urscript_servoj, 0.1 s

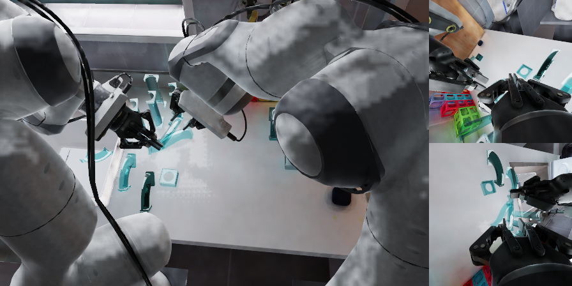R joints 32 15 6 -128 64 149 -3, 441 189 340, -3 60 -80, 29 77 57, 38. L joints 32 14 -7 -135 -37 107 15, 375 244 319, -22 -74 -63, -60 61 -51, 7. Camera -106 -12 1117, 53 11 -84, 10 -99 -6
servoj([0.5565, 0.2685, 0.1012, -2.2307, 1.1185, 2.5989, -0.0504]) # right
rq_move(144) # right
servoj([0.5535, 0.2395, -0.1200, -2.3622, -0.6487, 1.8631, 0.2694]) # left
rq_move(234) # left

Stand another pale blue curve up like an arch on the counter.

servoj([0.5558, 0.3519, 0.1281, -2.1752, 1.1745, 2.6184, -0.1094]) # right
rq_move(145) # right
servoj([0.5538, 0.2406, -0.1200, -2.3622, -0.6487, 1.8632, 0.2694]) # left
rq_move(255) # left
